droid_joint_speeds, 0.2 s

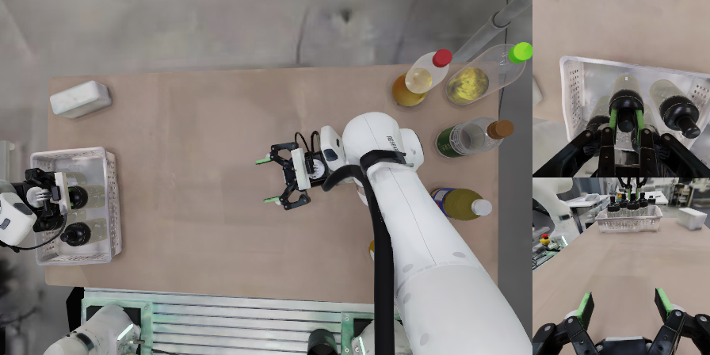R joints 8 18 1 -128 79 101 -145, 449 -88 78, -21 95 -25, 98 21 0, 82. L joints -10 -23 5 -144 2 122 76, 412 370 141, 0 0 -100, -99 -17 0, 22. Camera 449 -206 852, 1 14 -99, 0 -99 -14

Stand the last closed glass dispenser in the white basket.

[0.00, 0.00, 0.00, 0.00, 0.00, 0.00, 0.00, 0.00, 0.00, 0.03, 0.00, -0.04, 0.00, 0.07, 0.00, 1.00]
